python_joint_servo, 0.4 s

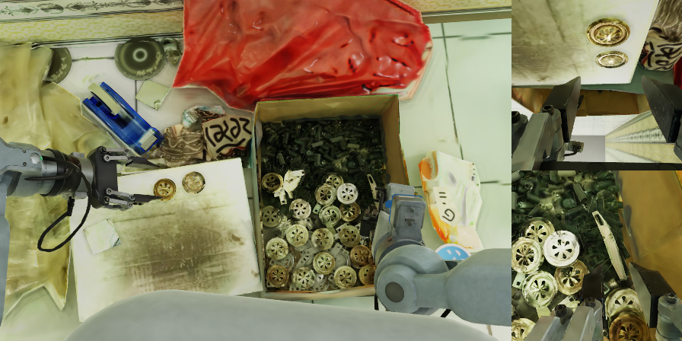R joints -15 45 -89 102 98 18 53, 333 -181 65, 49 0 -87, 1 -100 0, 24. L joints 76 -67 -42 -91 -160 5 -82, 322 199 150, 15 -71 -69, 98 21 0, 49. Camera 98 13 1178, 24 2 -97, 10 -100 0
right.servo_j([-0.254, 0.782, -1.548, 1.786, 1.712, 0.308, 0.917])
right.gripper.move(0.024)
left.servo_j([1.322, -1.174, -0.727, -1.580, -2.799, 0.084, -1.424])
left.gripper.move(0.049)

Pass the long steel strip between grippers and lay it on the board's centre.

right.servo_j([-0.268, 0.800, -1.545, 1.738, 1.713, 0.316, 0.890])
right.gripper.move(0.023)
left.servo_j([1.326, -1.166, -0.735, -1.602, -2.807, 0.068, -1.437])
left.gripper.move(0.050)
